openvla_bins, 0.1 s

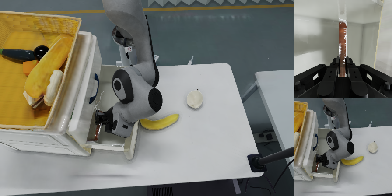R -195 101 800, -68 30 67, -73 -37 -57, 10. Camera 865, 1 -47 -88

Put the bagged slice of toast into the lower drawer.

131 130 132 127 135 124 77
